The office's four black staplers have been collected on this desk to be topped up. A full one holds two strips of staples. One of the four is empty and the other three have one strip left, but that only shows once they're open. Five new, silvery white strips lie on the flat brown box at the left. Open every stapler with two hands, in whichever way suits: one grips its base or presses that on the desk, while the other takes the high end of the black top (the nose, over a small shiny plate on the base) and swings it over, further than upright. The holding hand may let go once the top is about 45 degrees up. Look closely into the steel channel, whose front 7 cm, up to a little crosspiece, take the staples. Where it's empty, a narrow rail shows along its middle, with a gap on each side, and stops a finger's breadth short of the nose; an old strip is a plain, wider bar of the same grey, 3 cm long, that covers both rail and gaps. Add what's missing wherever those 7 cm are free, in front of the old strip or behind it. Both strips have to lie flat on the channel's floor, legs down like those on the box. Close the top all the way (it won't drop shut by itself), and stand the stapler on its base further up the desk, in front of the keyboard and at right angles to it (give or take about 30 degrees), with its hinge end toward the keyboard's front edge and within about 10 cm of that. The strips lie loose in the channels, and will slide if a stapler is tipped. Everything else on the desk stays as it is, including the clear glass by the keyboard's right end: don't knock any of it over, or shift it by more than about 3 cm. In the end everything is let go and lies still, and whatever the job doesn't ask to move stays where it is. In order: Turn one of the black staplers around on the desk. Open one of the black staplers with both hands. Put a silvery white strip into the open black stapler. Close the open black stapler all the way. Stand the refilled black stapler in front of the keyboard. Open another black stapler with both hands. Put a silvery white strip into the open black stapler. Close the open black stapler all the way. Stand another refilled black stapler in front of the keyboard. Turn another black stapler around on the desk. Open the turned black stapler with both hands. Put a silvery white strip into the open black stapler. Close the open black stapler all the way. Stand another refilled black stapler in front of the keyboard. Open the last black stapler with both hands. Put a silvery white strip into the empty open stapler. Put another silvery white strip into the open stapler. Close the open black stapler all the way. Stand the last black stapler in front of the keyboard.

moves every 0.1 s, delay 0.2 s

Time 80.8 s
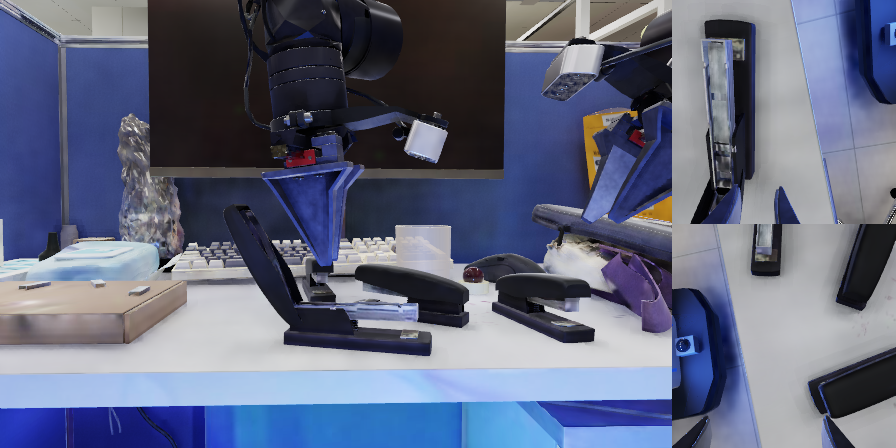C502 R551504333445583507517503598055 L492508334517599504482507402019

R456489509500501494500 L444495511497495479510
R447487512499503491500 L446494515497496478510
R442487514499505490500 L448492518498497477513
R442488514499506490500 L448491520497498477509
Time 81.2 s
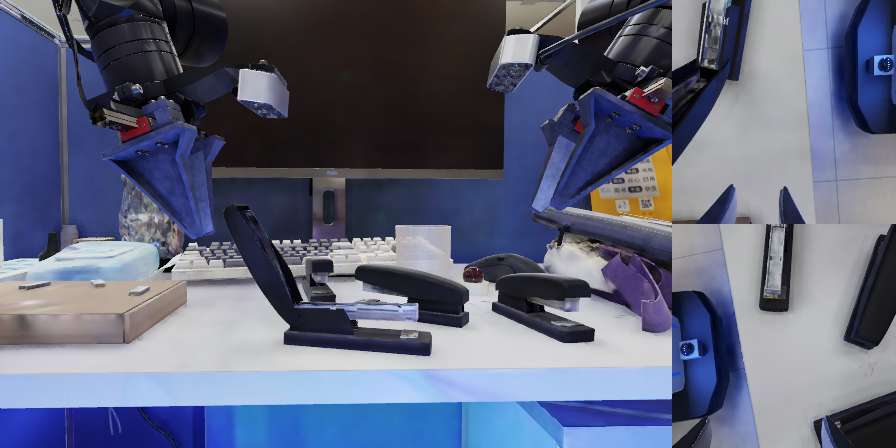C502 R535500335449586504514504599055 L467505338541591502495505400028

R443487513499506490500 L448491520497498478512
R444487512498505490500 L448492519496498477509
R456490509498505492500 L459492513497499483507
R469493507499504493500 L471494507499500489500
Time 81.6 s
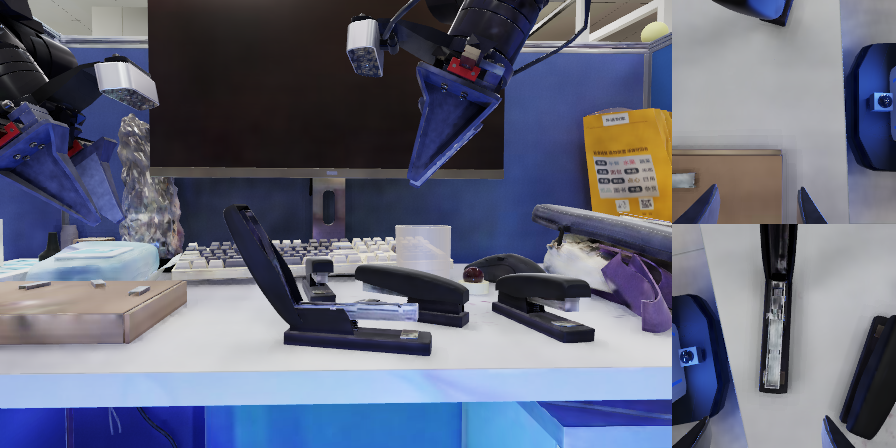C502 R510495340459591504517503598055 L445503348564577503503501400043

R487496505500504495500 L489494501500502494500
R499499504501503497500 L499495499500502496500
R503499503 L504496498
R502498505 L504497498
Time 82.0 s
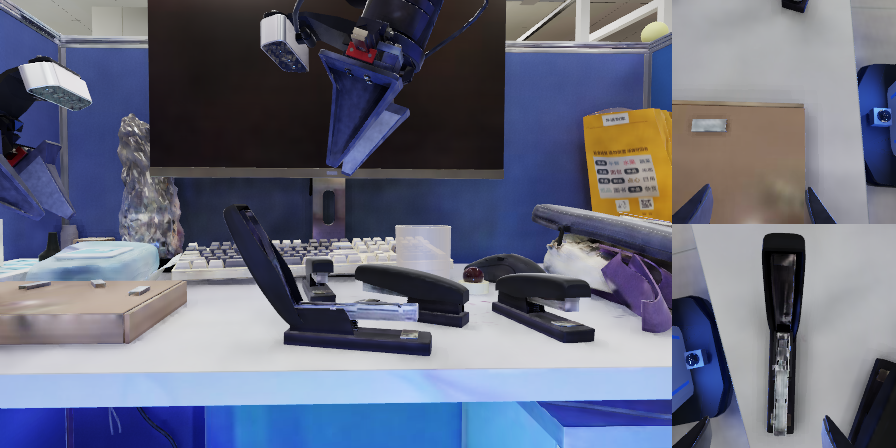C502 R501494340464593503520505598055 L436503350569572503504500400046

R502498504 L504497498
R502499504 L504497499
R502499503 L503498499
R501499502 L502499499
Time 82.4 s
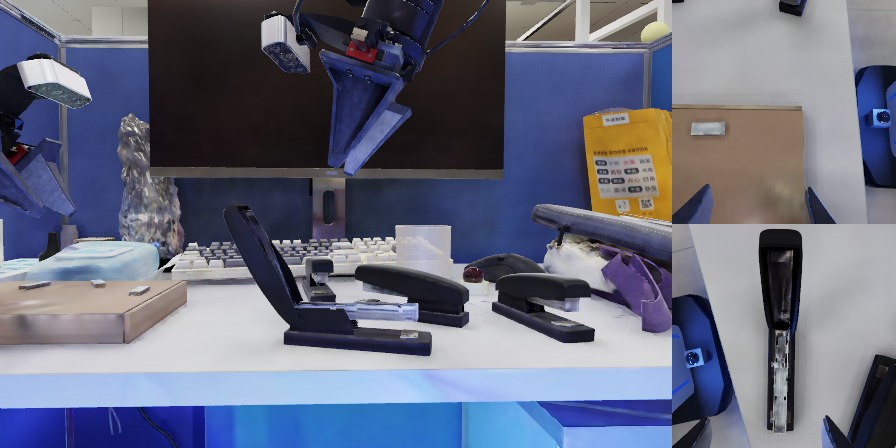C502 R502494341465594504520504598055 L437502350570571502503500400046

R500499502
R500498501
hold
hold
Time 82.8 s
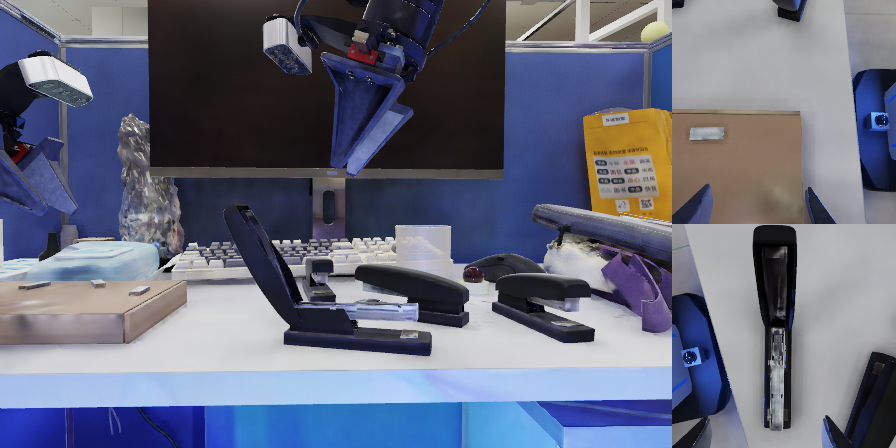C502 R502494341465594504521503598055 L437502350571570502503500400046

R477505506
R454512512
R444525511499501498495
R447531510499501497495
R468526507499502498494
R485521503
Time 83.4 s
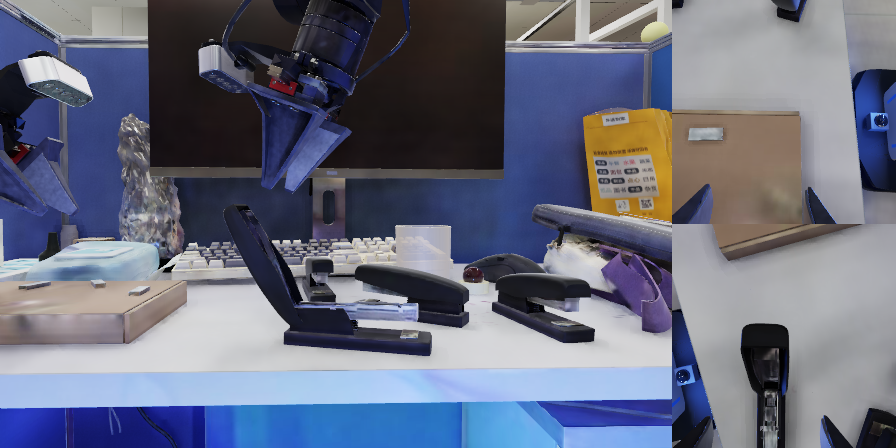C502 R483500347466594506521501598051 L437502350571570502503500400046

R495509502500501499488
R498503503500501500489
R500501501500500500494
R500502499
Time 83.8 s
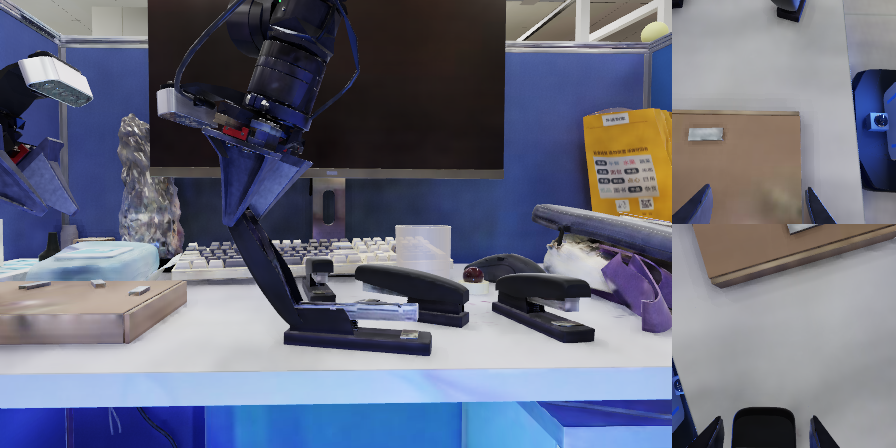C502 R479505348467594506522501597039 L437502350571570502503500400046

R500503499
R500503499
R500502499499500500462
R500501499499500500462
R500501499500500500473
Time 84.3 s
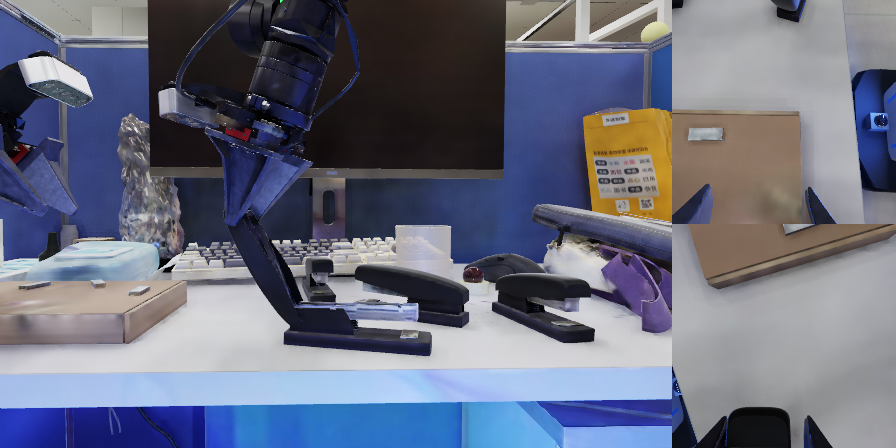C502 R479505348467594506522502597027 L437502350571570502503500400046

R500501499500500500473
R500501500500500499474
R504498499501500504490
R508495498502500509490
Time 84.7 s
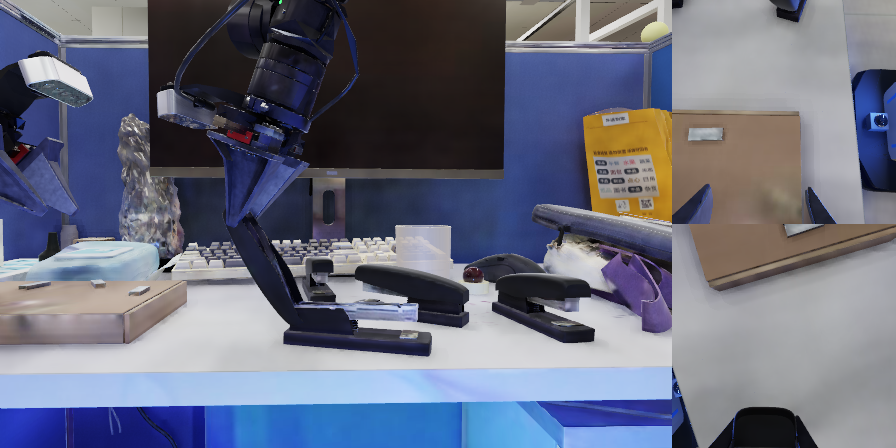C502 R478506348466594506522502597027 L437502350571570502503500400046

R512491497504500517490
R515489499506500523490
R516489499508499526490
R515490499508499527490
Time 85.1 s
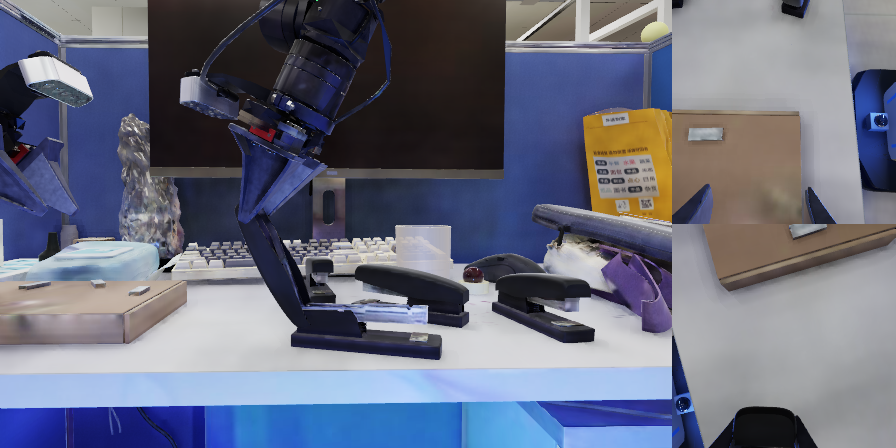C502 R483504345449586509522503597027 L437502350571570502503500400046

R515493499508499526490
R516495499508500526490
R516497499508500526490
R517499499508500526490
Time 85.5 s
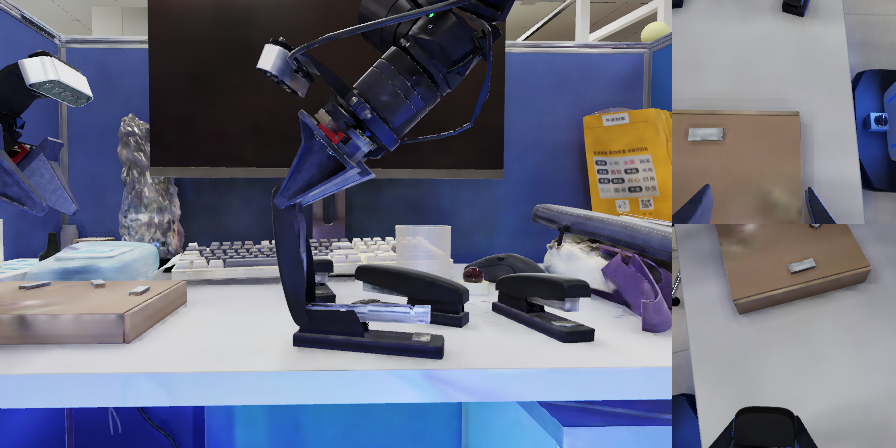C502 R490502344423562515521502598027 L437502350571570502503500400046

R518502498508501525490
R518503498507501525490
R521509498503502510505
R524514497499502496500
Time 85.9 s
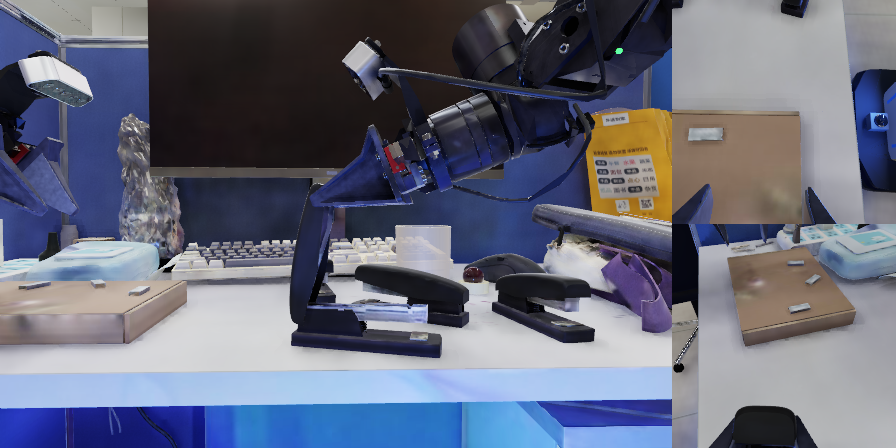C502 R496502342407530519520500598027 L437502350571570502503500400046

R527525495494502483500
R529534494492502476500
R528543493491503471500
R528550493490504469500
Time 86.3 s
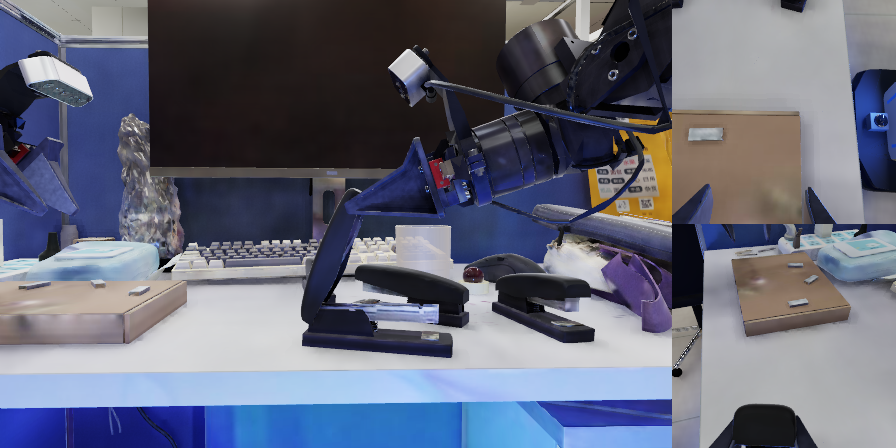C502 R504504341409538518518498598027 L437502350571570502503500400046

R524553495491505471500
R520551494492504476500
R511537494496502487500
R505523497499500495500
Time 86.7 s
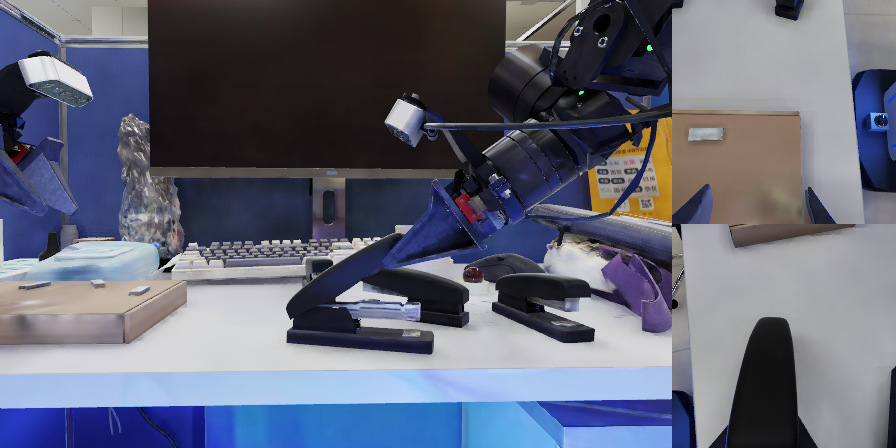C502 R512519339427566516522501598027 L437502350571570502503500400046

R502513499
R501506499
R501503499
R500503499
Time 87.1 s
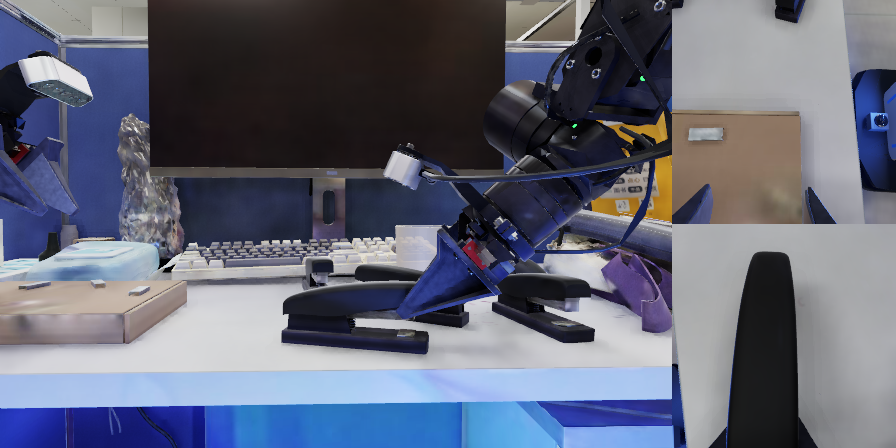C502 R514524339429569515522501598027 L437502350571570502503500400046

R500502499
R501502499
R501502499
R500502499
R500502499
hold
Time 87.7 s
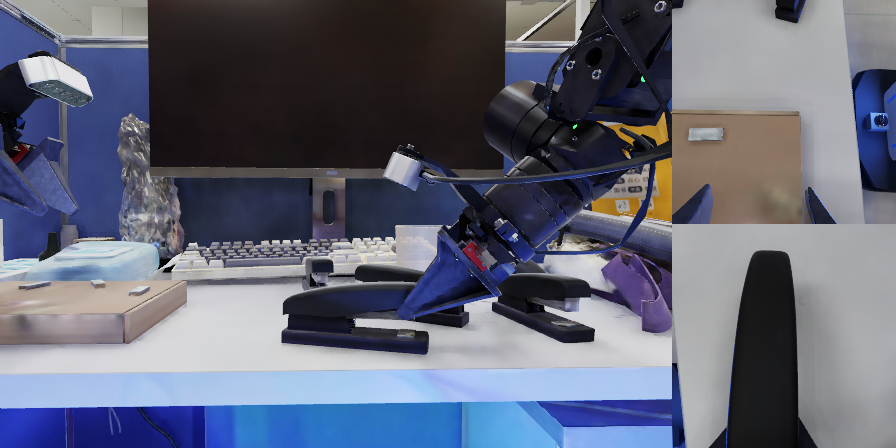C502 R514524339429569515522501598027 L437502350571570502503500400046

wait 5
R501501500499500499518
R501501500499500499518
R499498501500500501511
R497494503502500503500
R498494503502500503500
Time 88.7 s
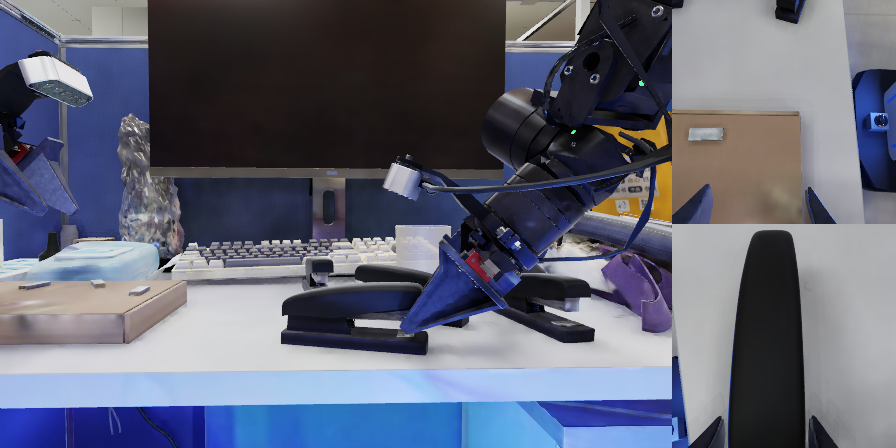C502 R514526338431571514522503597043 L437502350571570502503500400046

R498495501
R491499502499499496500
R485505504498500491500
R484511504496500487500
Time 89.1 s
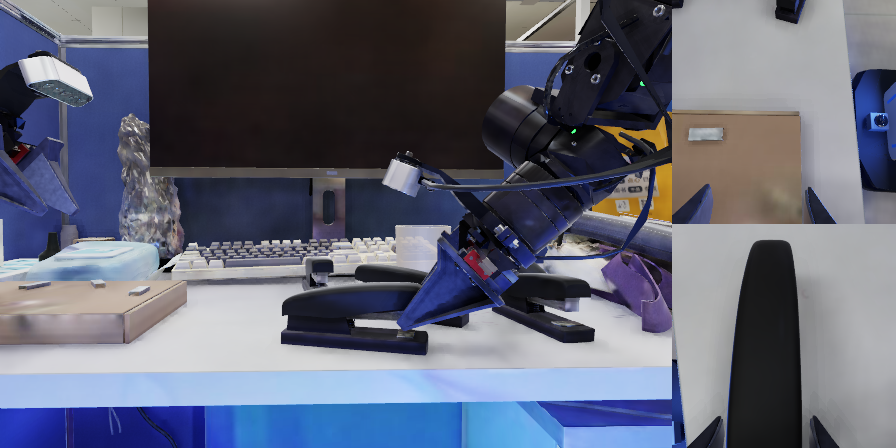C502 R513525339431571515522501598043 L437502350571570502503500400046

R487515502495501485500
R493511502496502489500
R497508501498502493500
R501505501499502496494
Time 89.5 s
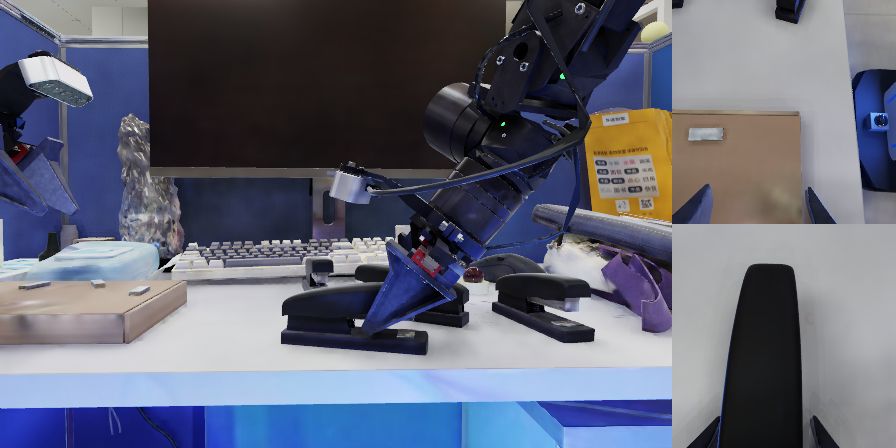C502 R506528340441580511520501598043 L437502350571570502503500400046

R502503501499501497494
R502502500
R502503500
R502503500
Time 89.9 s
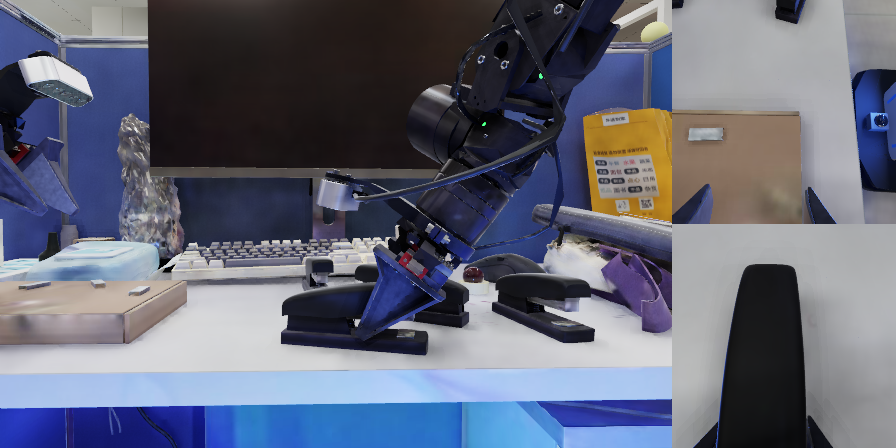C502 R506528340444582511521502598038 L437502350571570502503500400046

R502503501
R501502500500501499462
R501501500500501499462
R500500500500500500470
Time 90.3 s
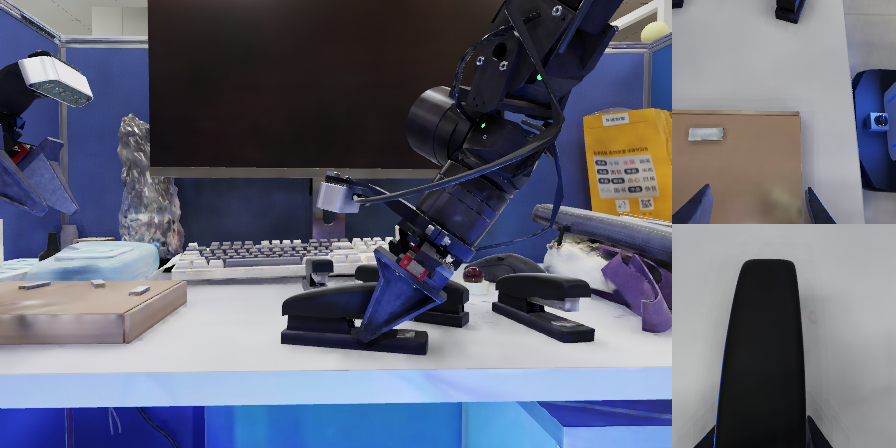C502 R507529340444582511522502598030 L437502350571570502503500400046

R500500500500500500470
R501500500500500500470
R501493500
R500485500
R494477510500504500490
R486470521501507502490
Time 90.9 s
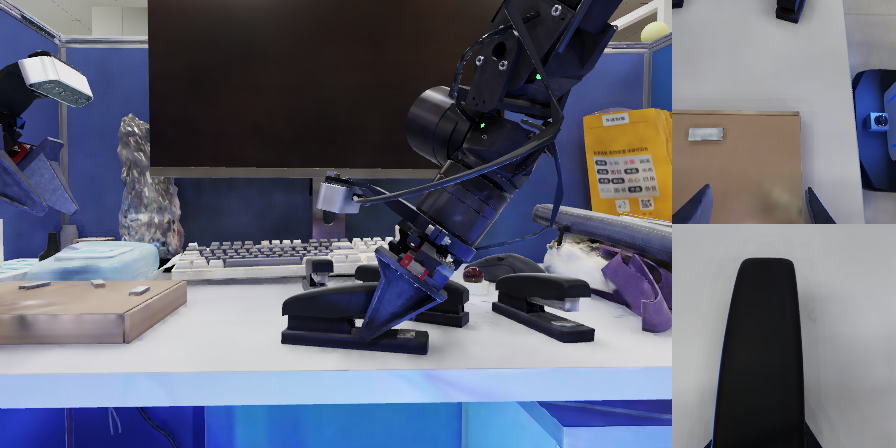C502 R507528339446584510522503597030 L437502350571570502503500400046

R479473529502518502490
R479483532500527501490
R478489534500532502490
R478488539501534503490
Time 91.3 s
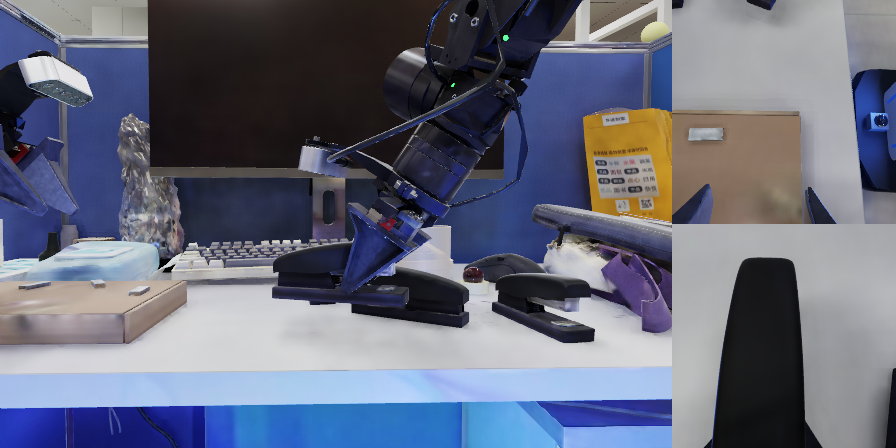C502 R501520348450584521541501591030 L437502350571570502503500400046

R477488541502534503490
R477490540502534502490
R480493538501534502490
R481495537501535502490
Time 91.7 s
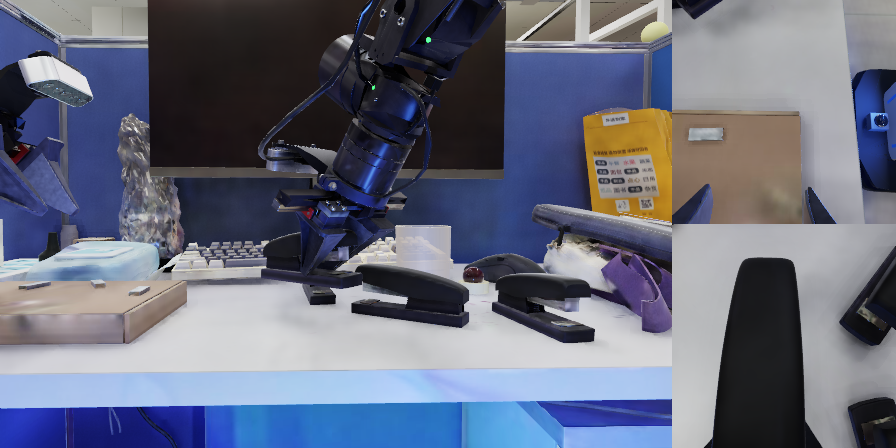C502 R491518362464584540574500567030 L437502350571570502503500400046

R482497537501535501490
R483500536501535501490
R488507529501524500490
R493512522501513500490
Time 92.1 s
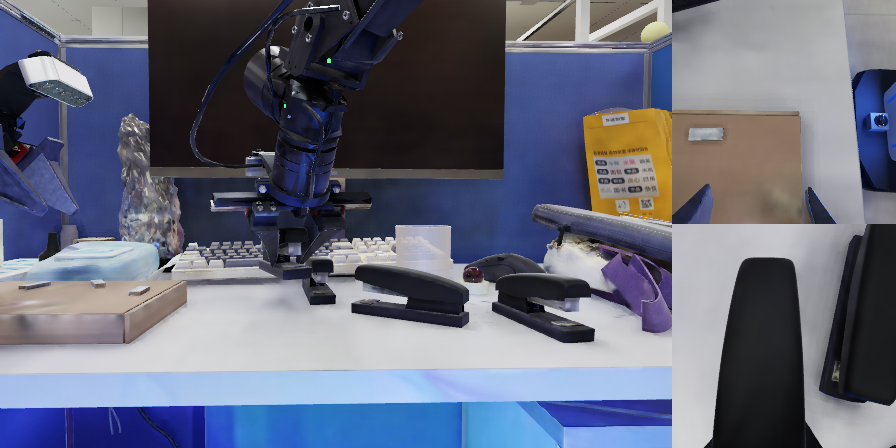C502 R481519376483584552595500531030 L437502350571570502503500400046

R498513513501506500490
R501510508502503500490
R501504507504502500490
R500503507504502501490
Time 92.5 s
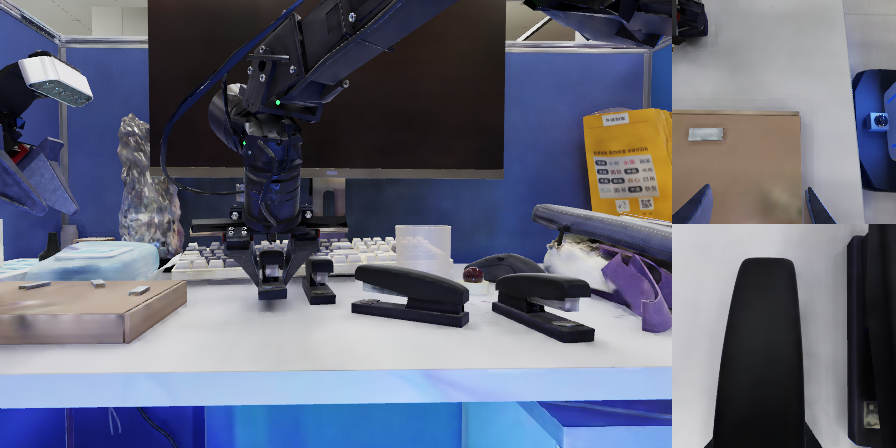C502 R479527380490585551598499521030 L437502350571570502503500400046

R500500507504501501490
R500500505503501501490
R501499504
R501498503
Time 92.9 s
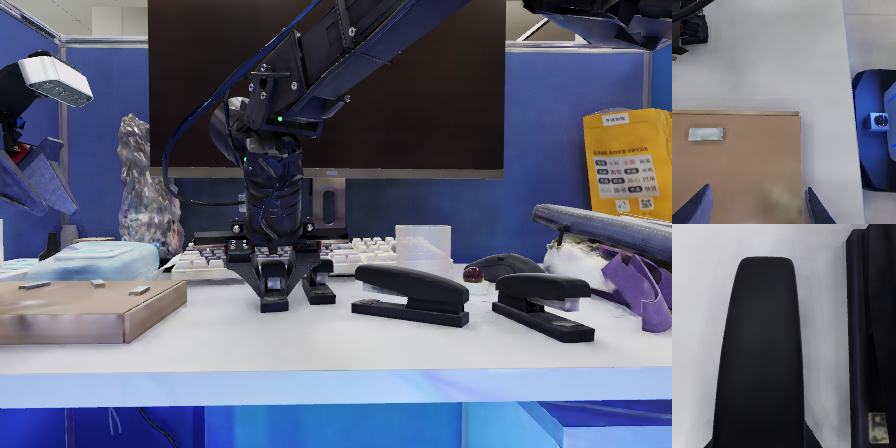C502 R479529381489584554598500520031 L437502350571570502503500400046

R501498502
R501498502
R502498503
R502498502
R501498502
R501499502
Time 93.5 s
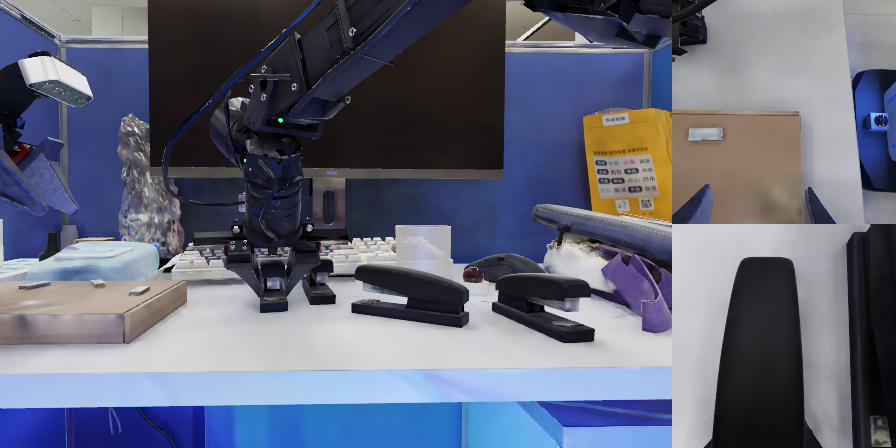C502 R479529382489583554598500520031 L437502350571570502503500400046

R501499502
R501499502
R501499501
hold
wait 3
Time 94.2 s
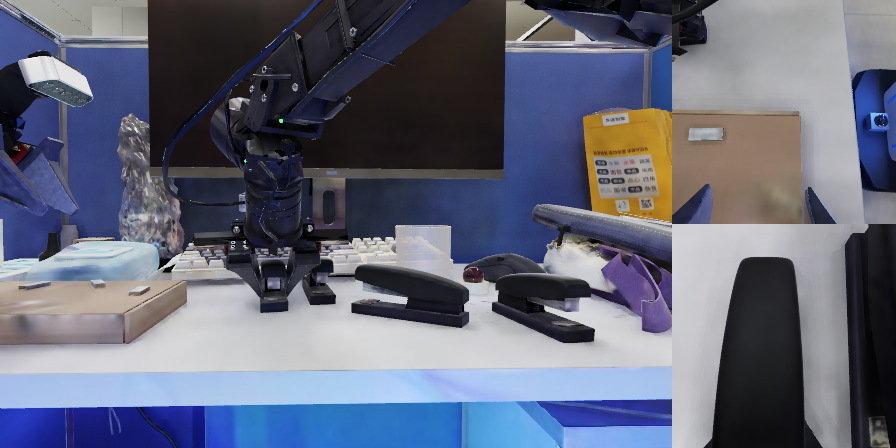C502 R479529382490583555598499520031 L437502350571570502503500400046

R500499501500500500514
R500499500500500500511
R499499500500500500508
hold
hold
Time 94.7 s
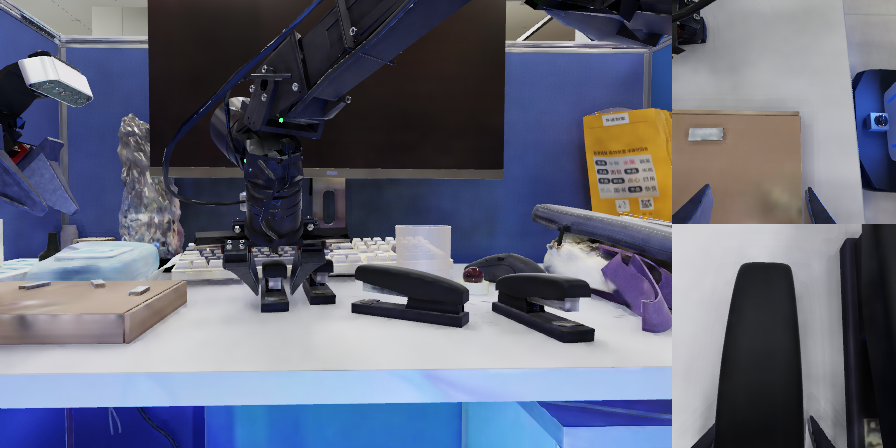C502 R479528382490583555598499519040 L437502350571570502503500400046

R499502498
R500492496
R500481495
R499466493
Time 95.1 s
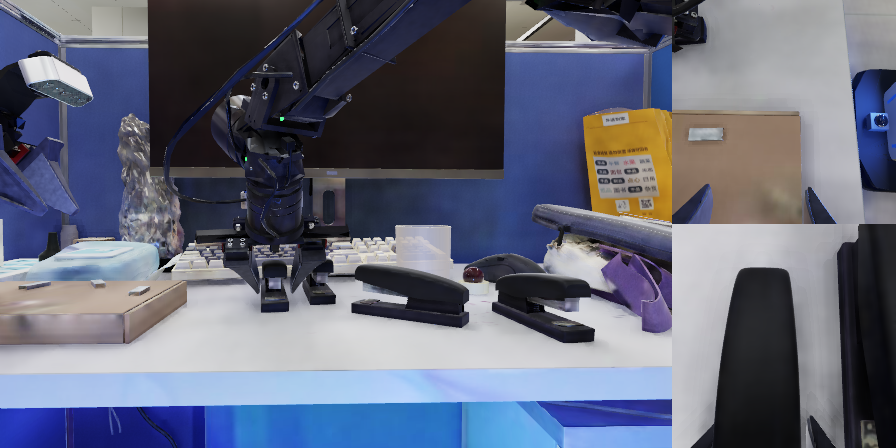C502 R480528382491583555598499519040 L437502350571570502503500400046

R499453492
R503453490496510509500
R508460487492520516500
R518472484486531522505
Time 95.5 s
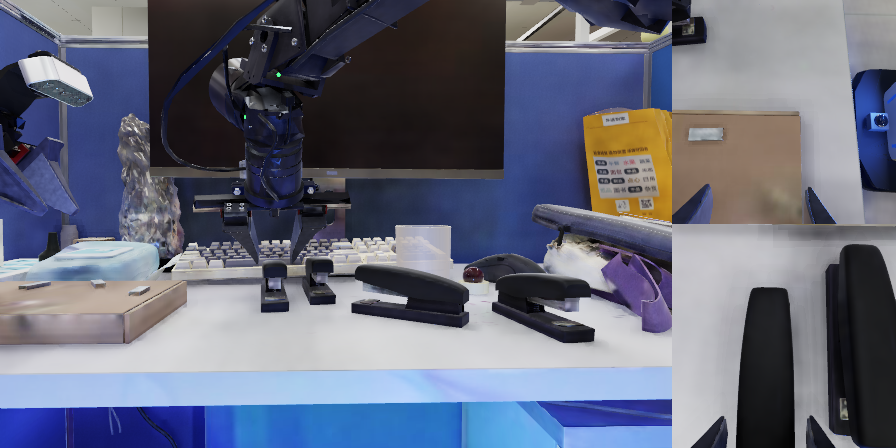C502 R479513380489583555599502516040 L437502350571570502503500400046

R525479483484538525505
R532484484483542526505
R532488484483543526500
R531495484483544524500
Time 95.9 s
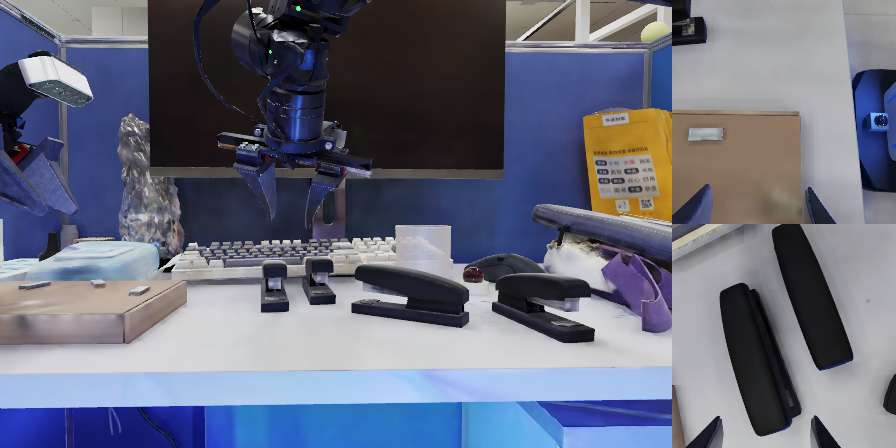C502 R487504375488588545591528470045 L437502350571570502503500400046

R532499484482545522500
R532502484482546520505
R532503484482546519505
R532506485482547517505
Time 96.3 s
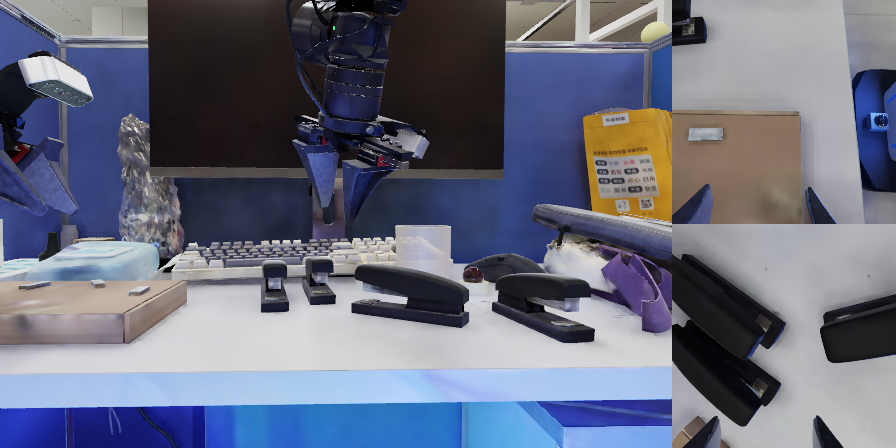C502 R500503371486593533549536421048 L437502350571570502503500400046

R532507486481547516500
R531510485481547514500
R530511484480548512500
R523509487484538508505
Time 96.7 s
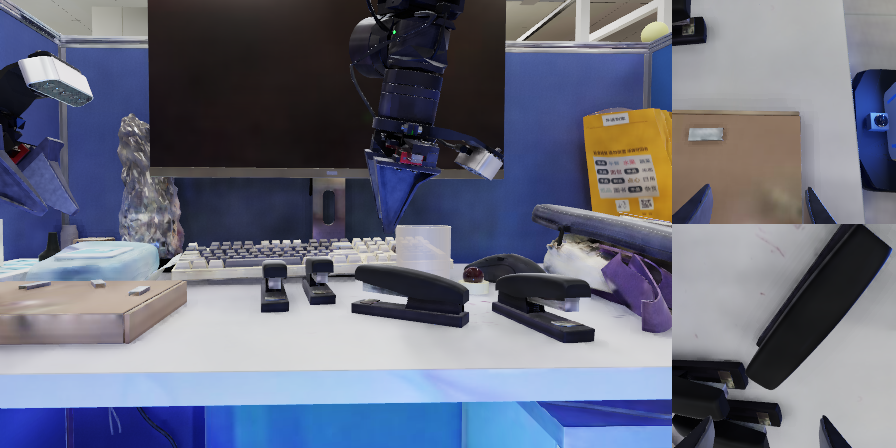C502 R514506368484597521488519403053 L437502350571570502503500400046

R517507488488529506505
R508503491493515503500
R501499495497506502500
R499498497
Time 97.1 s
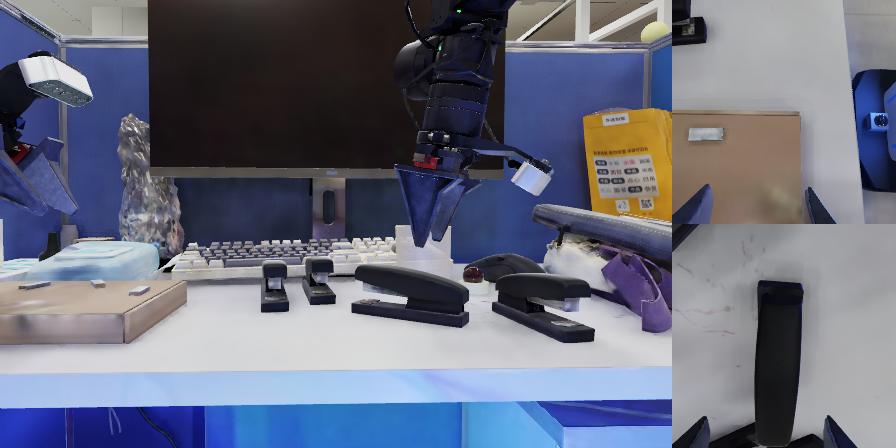C502 R523510366485598512450503413057 L437502350571570502503500400046

R499498497
R499498497
R499498497
R499498497
R499499498
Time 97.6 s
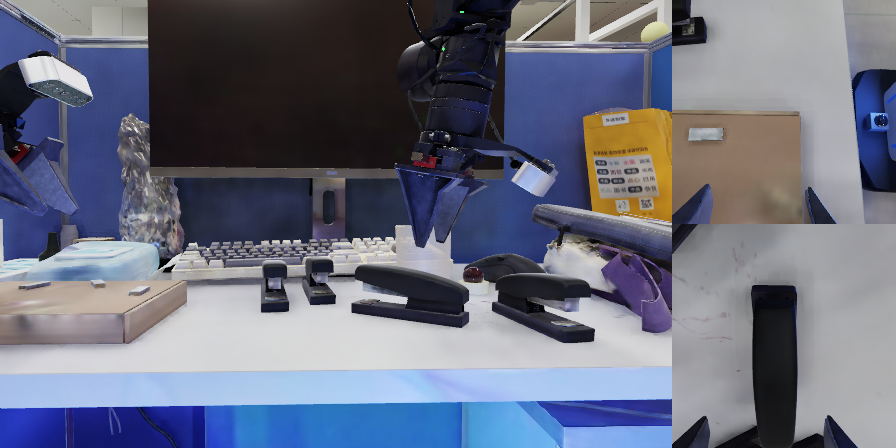C502 R522510365484598512449502414057 L437502350571570502503500400046

hold
hold
hold
hold
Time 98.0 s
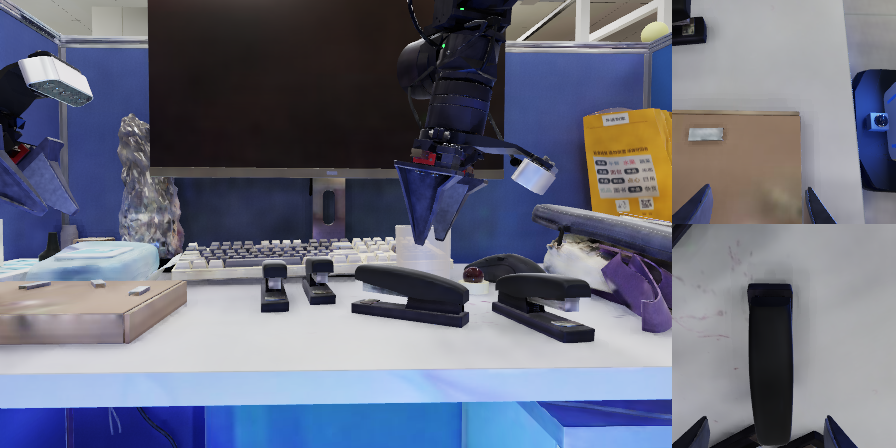C502 R522509365484598512449502414057 L437502350571570502503500400046

R497517501497500496500
R494532503495500491500
R495545503494500488492
R499546501493501487492
R503531502496501490492
R504519501498501493495
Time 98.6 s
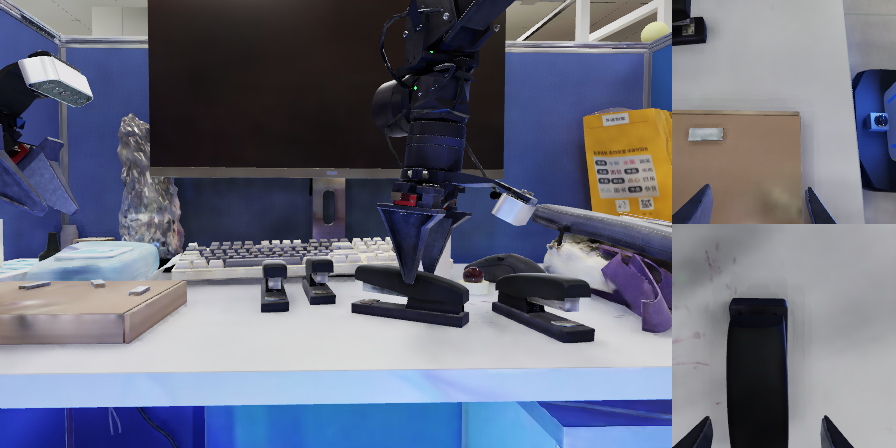C502 R519523366495600504450501413050 L437502350571570502503500400046

R503508501499500497489
R503505501500500498491
R503503501
R503503501
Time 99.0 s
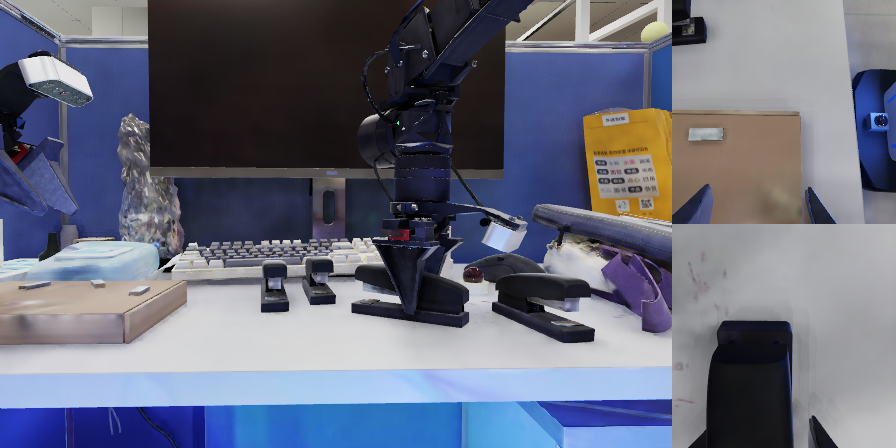C502 R520527366499600503450502414039 L437502350571570502503500400046

R502503501
R502503501
R502503501500500499462
R501502501500500499462
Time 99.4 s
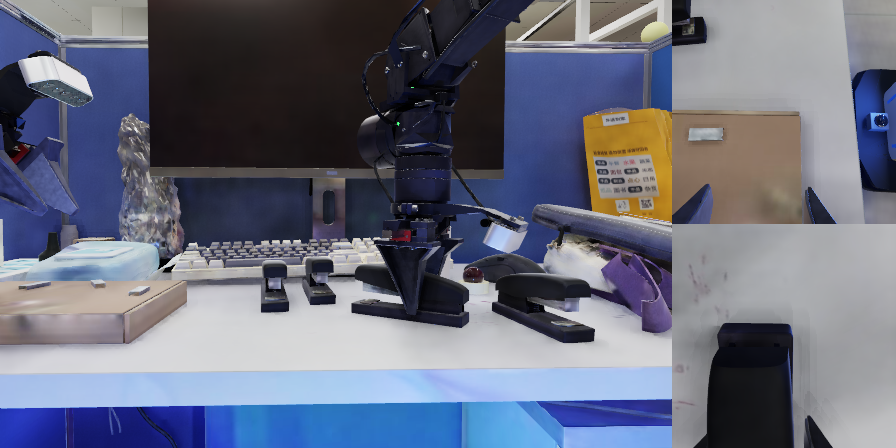C502 R520527366500600503450502414038 L437502350571570502503500400046

R500501500499500500470
R500501500499500500470
R500501500500500500470
R500496499
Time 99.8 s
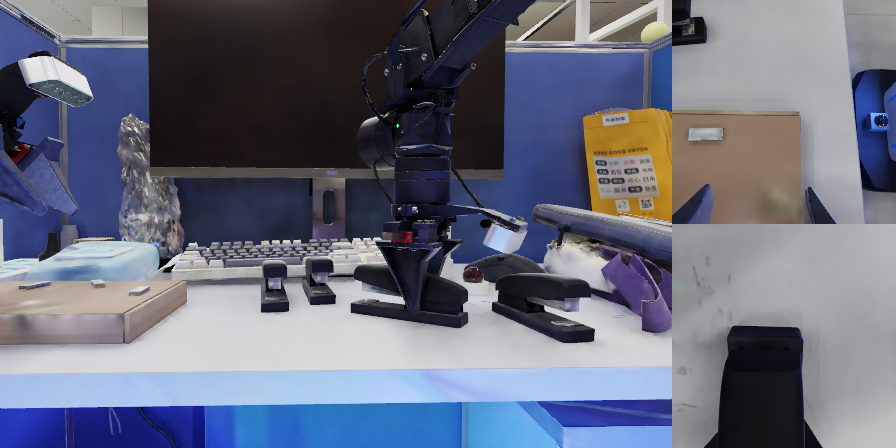C502 R520528366501600503450503414031 L437502350571570502503500400046

R500491499
R499490498500493500490
R498489497500486500490
R496490496501476500490
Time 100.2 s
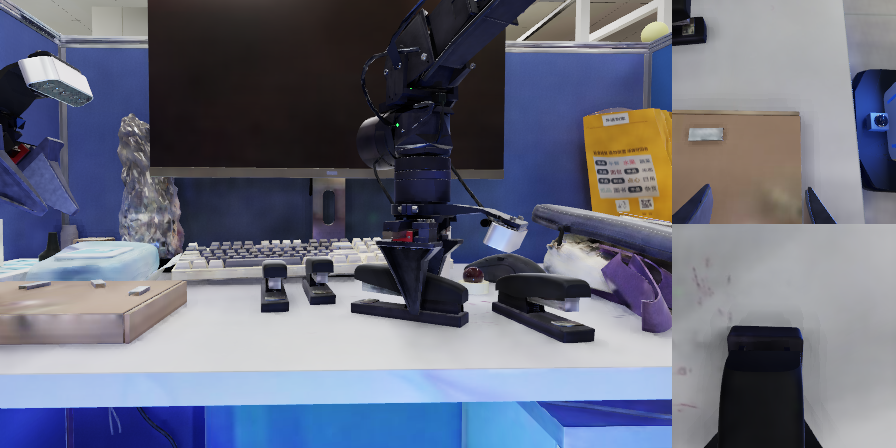C502 R520527365501600502451502413031 L437502350571570502503500400046

R493491495501469500490
R492491494501465500490
R493491494502464500490
R494492494502464501490
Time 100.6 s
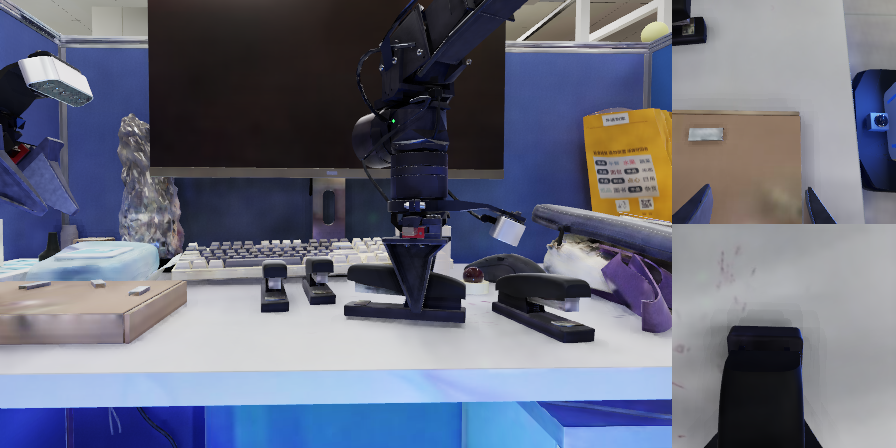C502 R518527363501600501483501401031 L437502350571570502503500400046

R493492496502464501490
R492492496502463501490
R492492495502463501490
R492492495502464501490
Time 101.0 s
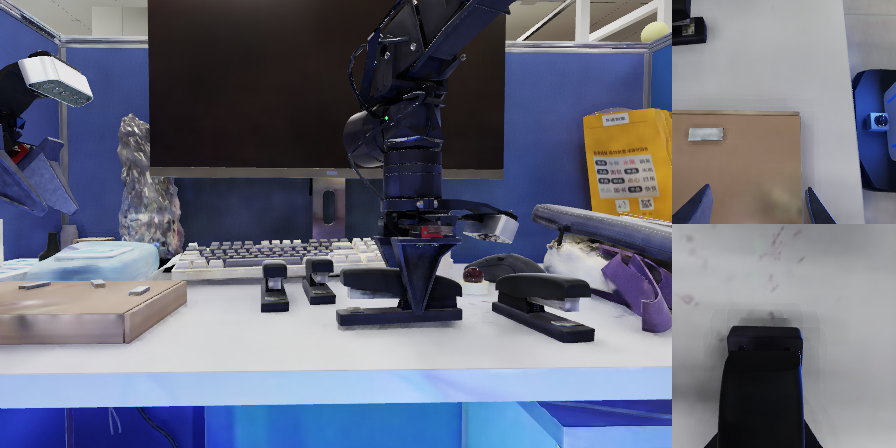C502 R515526359500600500528500404031 L437502350571570502503500400046

R492492496502464501490
R492492496502464501490
R492492495502464501490
R493492495502464501490
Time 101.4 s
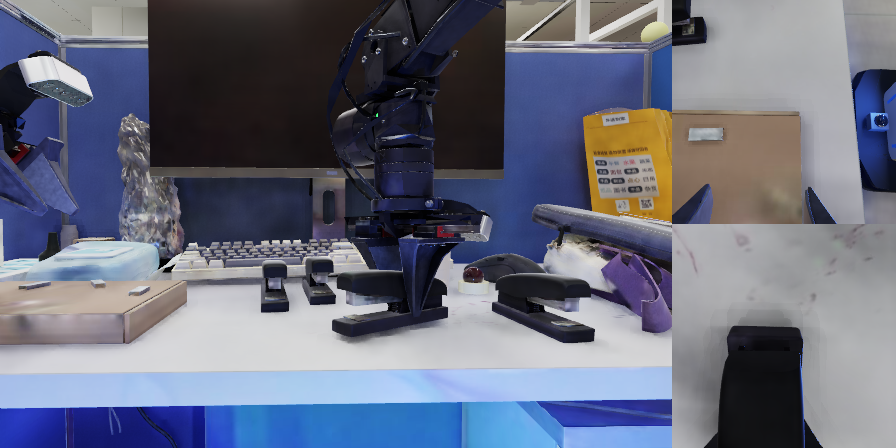C502 R513526355499600499567499425031 L437502350571570502503500400046

R492492496502463501490
R492493496502463501490
R492493495502464501490
R492492495502464501490
